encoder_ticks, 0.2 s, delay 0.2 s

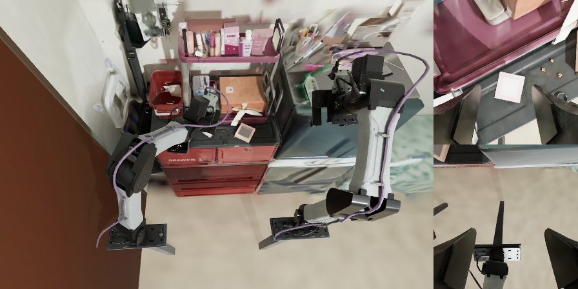R joints -12 85 109 -87 -5 -10, 271 -350 302, 47 -2 -88, -2 -100 1, 87. L joints -33 113 75 -2 -3 -3, 439 26 70, 67 -36 -64, -48 -88 0, 64. Camera -122 24 923, 47 -3 -88, -5 -100 1
1909,3011,3290,1059,1995,1938,87,1673,3335,2905,2021,2010,2016,64

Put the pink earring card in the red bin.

1909,3011,3290,1059,1995,1938,87,1670,3349,2902,2017,2024,2024,66
